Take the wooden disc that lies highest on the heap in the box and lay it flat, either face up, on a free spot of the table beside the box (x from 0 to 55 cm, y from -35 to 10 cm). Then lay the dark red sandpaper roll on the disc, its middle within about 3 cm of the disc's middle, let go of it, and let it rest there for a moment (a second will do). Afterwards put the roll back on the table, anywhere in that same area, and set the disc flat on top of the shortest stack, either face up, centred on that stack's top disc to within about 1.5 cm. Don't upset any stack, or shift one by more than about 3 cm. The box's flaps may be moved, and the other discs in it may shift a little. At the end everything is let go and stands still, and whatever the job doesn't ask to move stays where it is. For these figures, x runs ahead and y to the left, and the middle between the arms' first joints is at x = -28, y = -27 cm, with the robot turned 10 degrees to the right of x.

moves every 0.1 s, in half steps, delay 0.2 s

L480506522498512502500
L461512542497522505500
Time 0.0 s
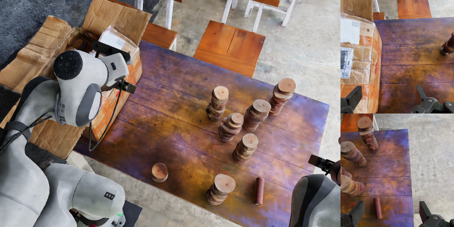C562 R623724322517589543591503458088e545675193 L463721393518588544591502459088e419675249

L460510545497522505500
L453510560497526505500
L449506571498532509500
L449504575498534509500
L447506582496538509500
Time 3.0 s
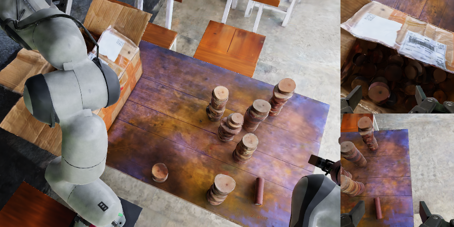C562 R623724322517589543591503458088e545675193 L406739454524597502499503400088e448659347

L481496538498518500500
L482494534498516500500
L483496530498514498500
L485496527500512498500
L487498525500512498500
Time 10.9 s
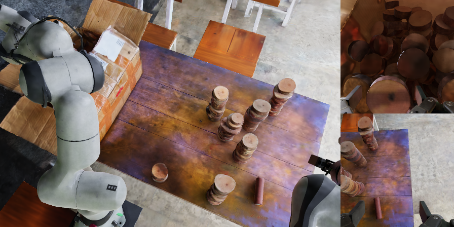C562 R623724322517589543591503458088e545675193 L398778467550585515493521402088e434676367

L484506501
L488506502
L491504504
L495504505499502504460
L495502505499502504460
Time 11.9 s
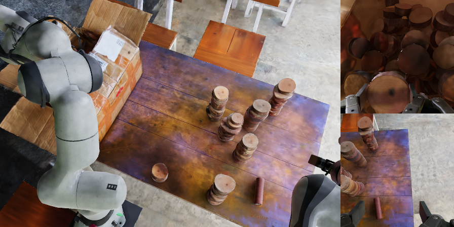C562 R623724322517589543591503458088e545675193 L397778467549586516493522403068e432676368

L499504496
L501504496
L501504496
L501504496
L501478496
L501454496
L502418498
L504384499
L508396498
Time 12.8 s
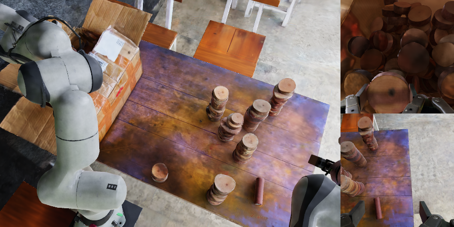C562 R623724322517589543591503458088e545675193 L396777467548587514492521403068e432676368

L511420496
L515452491
L515472491
L513482491
L511488494
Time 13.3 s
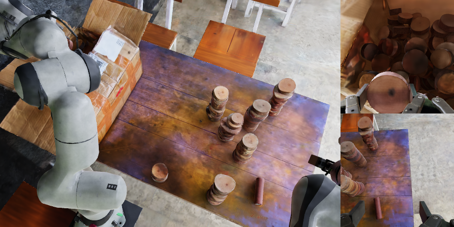C562 R623724322517589543591503458088e545675193 L395765468548587514492521402068e432673365

L509492492
L505496493
L503498493
hold
hold
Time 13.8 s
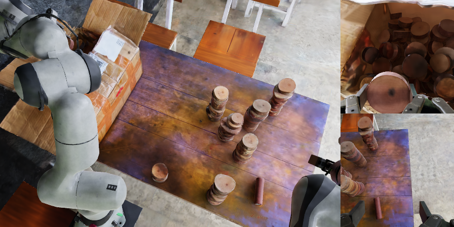C562 R623724322517589543591503458088e545675193 L396763467549586514493520402068e432672364

hold
L499502504
L497502505
L497502505
L497502505
L497502505
L497502505
L497502505
L496502503
hold
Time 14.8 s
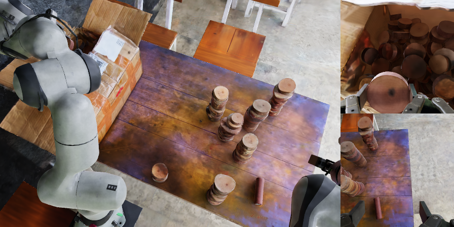C562 R623724322517589543591503458088e545675193 L397763467549586515493520402068e433671363

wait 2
L504480497499500504490
L509456494498500509490
L520412486495500515490
L529374480492498522490
L550356464491496526490
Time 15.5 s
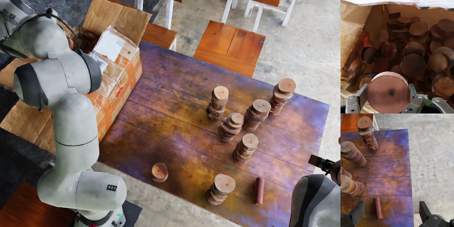C562 R623724322517589543591503458088e545675193 L396761466546588513491520402068e434670362

L567356448491494528490
L581396435490494524490
L586438428494494520490
L585472424495494515490e492438377
L563494439496494509490
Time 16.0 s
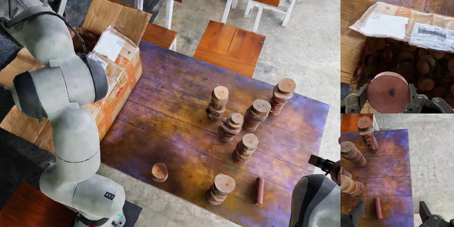C562 R623724322517589543591503458088e545675193 L405738461527596508488511401068e440659348

L565502438497496507490
L567504438498496509490
L579504434496496511490
L571500445499496506490
L575500445499496506490
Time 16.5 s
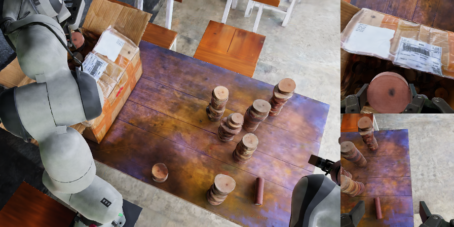C562 R623724322517589543591503458088e545675193 L416737450515599503488505401068e440652333

L570504439500496508490
L575508434498496511490
L563506447499496506490
L565510445499496506490
L562514443500494508490
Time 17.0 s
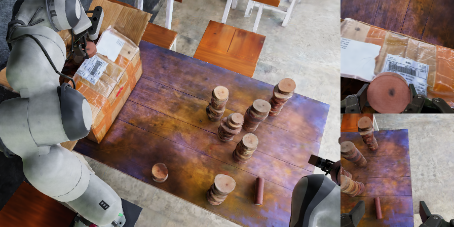C562 R623724322517589543591503458088e545675193 L429739441507600500488501401068e435649322

L567520438498494511490
L557514450500496508490
L557516450501496504490
L555520448504494501490
L560528441504492499490
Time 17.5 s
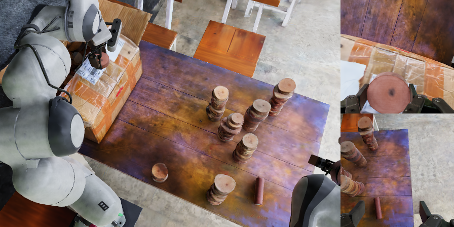C562 R623724322517589543591503458088e545675193 L441744431500600497488497401068e433648315

L549520450504494497490
L551524447504494497490
L553526449504494497490
L560534443504492499490
L550526454504492499490
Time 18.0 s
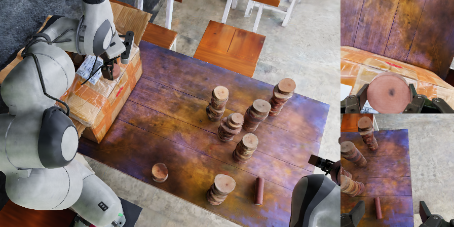C562 R623724322517589543591503458088e545675193 L451750423499600497489497401068e431648310

L550528452504494499490
L550532452502494498490
L553538449502492498490
L543528457502492500490
L546530456504492499490
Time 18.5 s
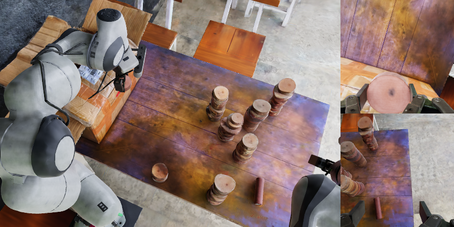C562 R623724322517589543591503458088e545675193 L461758415499600498490497401068e430648307

L550532454504492499490
L556538450504492497490
L545530457502494498490
L546532456502494498490
L548534456502492498490
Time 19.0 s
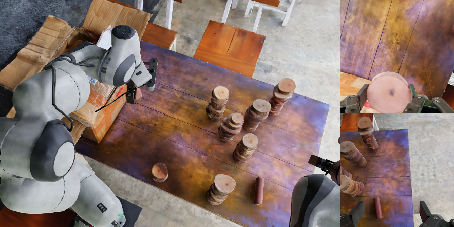C562 R623724322517589543591503458088e545675193 L471767407499600498491498400068e430648307

L557540450502490498490
L547532458502492498490
L551534457500492498490
L553538459500490498490
L561546456499490496490
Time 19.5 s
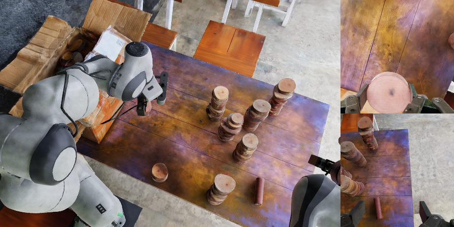C562 R623724322517589543591503458088e545675193 L480774399499600499491499400068e432648307

L550542464499490496490
L554546461497490496490
L555550461496488499490
L565556457496488499490
L554548465496488499490
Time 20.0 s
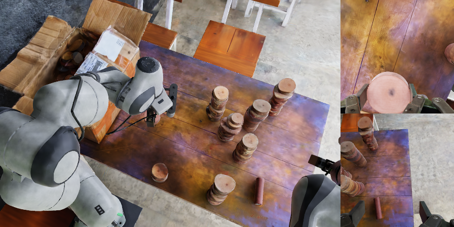C562 R623724322517589543591503458088e545675193 L489781391499600500492500400068e434647308

L556550465496490499490
L556552463496488499490
L563558457498488498490
L552548463498488498490
L554554461496488499490
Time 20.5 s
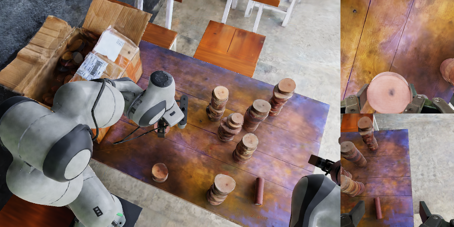C562 R623724322517589543591503458088e545675193 L498790384499600500493500400068e441647312

L554556461496488499490
L559564458496488499490
L548554466496488499490
L538562474496490499490
L528564484496490499490
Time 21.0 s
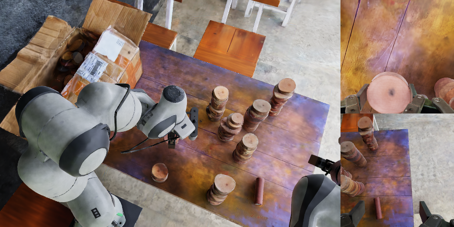C562 R623724322517589543591503458088e545675193 L508799376499600500494500400068e450648317

L521564492498490498490
L517556495498490500490
L514550499496490501490
L513542502496490501490
L513530506498490498490
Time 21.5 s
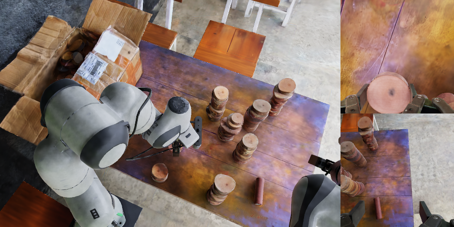C562 R623724322517589543591503458088e545675193 L511809372500600500494500400068e459651322

L513526506498492498490
L513524506498492498490
L511524506498492498490
L511526506498494498490
L509528506496494501490
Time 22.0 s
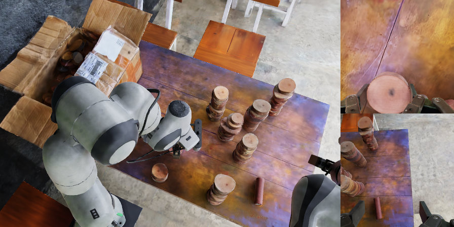C562 R623724322517589543591503458088e545675193 L512813372500600500496500400068e464653325

L509528506496494501490
L510524508496494501490
L510518508498494498490
L510514508498494498490
L507510507498494498490
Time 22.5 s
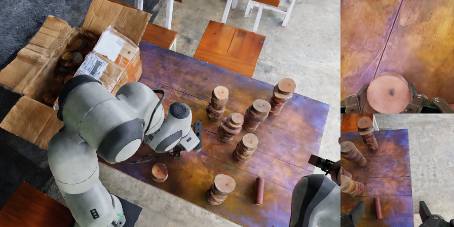C562 R623724322517589543591503458088e545675193 L512816371499600500497500400068e467654327

L507508507498494498490
L507508507498494498490
L505508507
L503508506
L501506504
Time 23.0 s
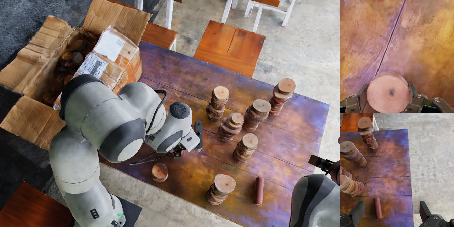C562 R623724322517589543591503458088e545675193 L513816372500600499498499400068e468655327

L499502504
hold
hold
hold
hold
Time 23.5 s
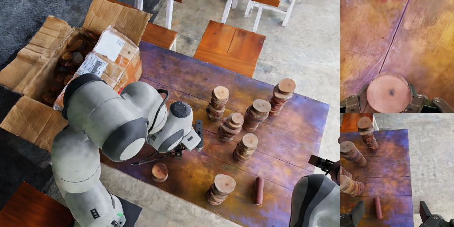C562 R623724322517589543591503458088e545675193 L513817372500600499499499400068e469655328

hold
R488528502498498500478 L498500498500500500520
R478556504496496501478 L498498498500500500520
R478554504496496501479 L498498498500500500520
R471568508496494501500 L498496498500500500514
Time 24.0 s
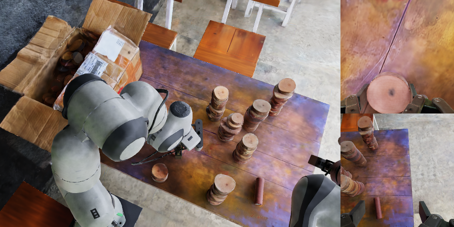C562 R622725322517589542591503458079e545675193 L513817373500600499499499400071e469655328

R465574511496492499500 L500496498
R460584514494490499500 L500496498
R466568513496492501500 L500496498
R466570513496492501500 L500482498
R466574513496492501500 L500468498
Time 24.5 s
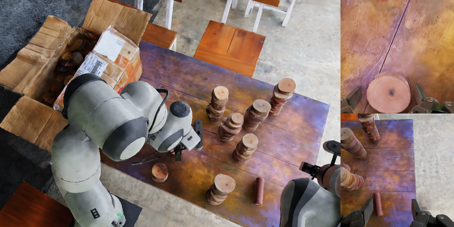C562 R618738323515591540592502461066e546674193 L513817373500600499499499400088e469655328

R462584514494492501500 L500454498
R468568512494494501500 L500454498
R466572513494494503500 L487434498
R467572517487494507500 L475418499
R470558514496496503500 L475428497
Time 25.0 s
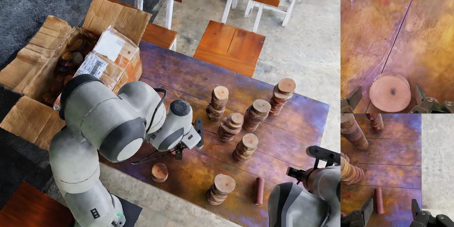C562 R613751323513592537594500465066e548672194 L514815373501600499500499400088e467654327

R468570514498496502500e230552706 L469418496
R474554513e215572698 L471436489
R477568509501494496500e179610722 L449438492
R488594500496494491500e181642734 L432436497
R487616498494492489500e217664722 L415430502
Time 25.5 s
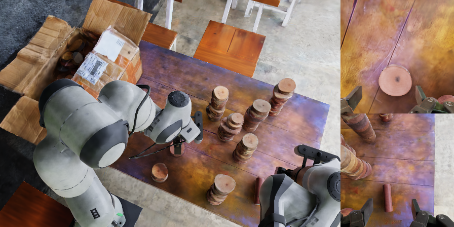C562 R605759326506594535595505468066e543668203 L512805375501600498499498400088e457650321

R491604498496494489500e278658680 L429440500
R487610498496492491500e332646643 L424438499
R487608498494492489500e387614602 L422438497
R489598496494492489500e441566564 L413436501
R491558498497494493500 L429448500
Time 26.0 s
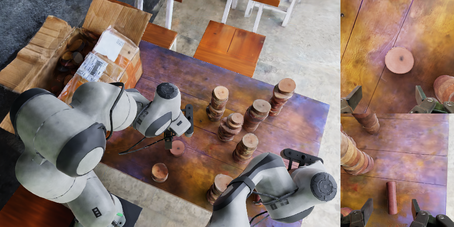C562 R600775327505595532596504472066e510680229 L502796378501600498500498400088e446648315

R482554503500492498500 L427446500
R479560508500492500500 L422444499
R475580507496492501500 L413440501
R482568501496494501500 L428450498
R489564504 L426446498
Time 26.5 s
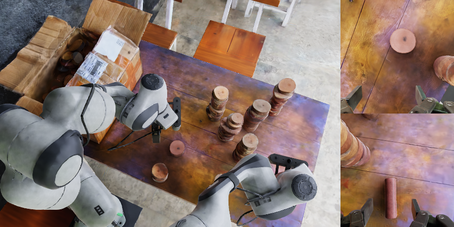C562 R596789327508596529597499476066e504688238 L491789380501600498500498400088e435647307

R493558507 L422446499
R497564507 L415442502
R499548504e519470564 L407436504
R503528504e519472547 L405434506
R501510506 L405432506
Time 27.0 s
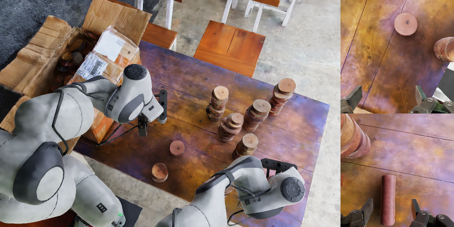C562 R594801327507596527598499478066e505685245 L478780383501600498500498400088e426649297

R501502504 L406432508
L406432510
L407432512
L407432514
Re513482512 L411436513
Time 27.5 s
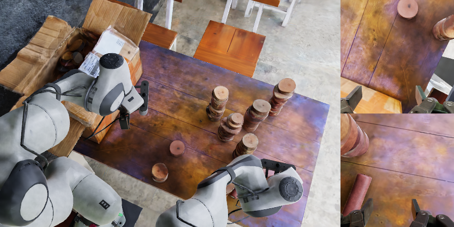C562 R593803328507596527598499478066e506683249 L463770386502600498500498400088e419653286

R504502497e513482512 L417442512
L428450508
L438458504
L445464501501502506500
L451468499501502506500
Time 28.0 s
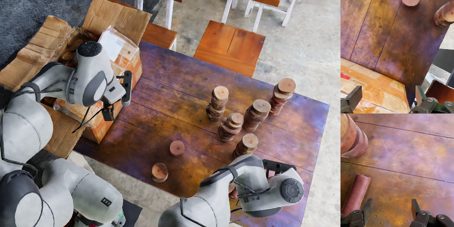C562 R594804328507596527598499478066e508681251 L451761390503600499499499400088e416655280

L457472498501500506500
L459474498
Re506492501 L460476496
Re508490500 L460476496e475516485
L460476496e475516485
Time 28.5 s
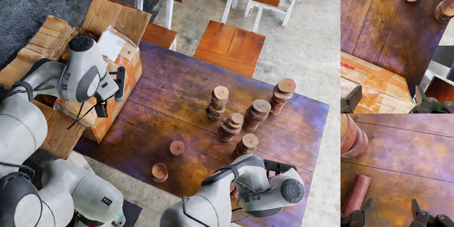C562 R594804328506596527597500478066e508680251 L446758391502600499499499400088e416656278

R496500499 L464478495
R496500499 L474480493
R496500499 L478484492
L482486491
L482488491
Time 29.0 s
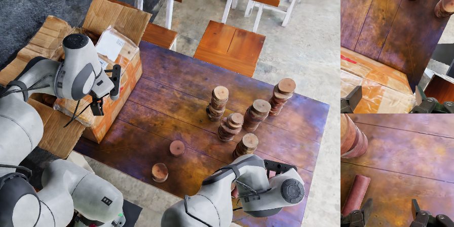C562 R594804328507596528597500477066e509679251 L443756392502600499500499400088e415657278

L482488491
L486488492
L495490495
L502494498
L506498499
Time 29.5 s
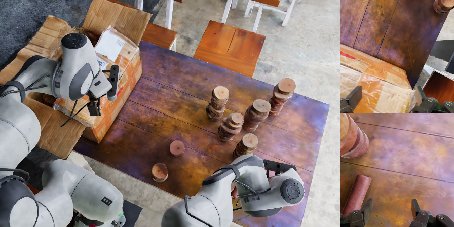C562 R594804328506596528598500478066e510678251 L440755391500600499499499400088e414658277

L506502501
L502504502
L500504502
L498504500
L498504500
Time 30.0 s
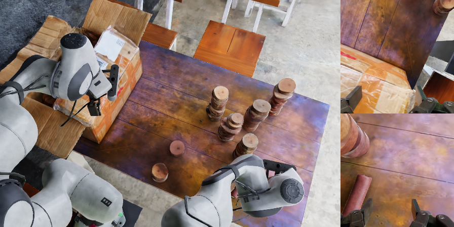C562 R594804328506596528598500478066e510678251 L441754390500600500499500400088e412659276

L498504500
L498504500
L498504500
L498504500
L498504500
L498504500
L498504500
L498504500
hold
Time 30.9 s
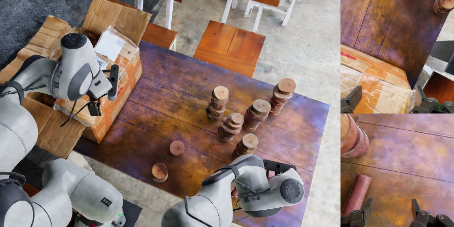C562 R594804328506596527598500478066e510678251 L441754390500600499499499400088e413659276

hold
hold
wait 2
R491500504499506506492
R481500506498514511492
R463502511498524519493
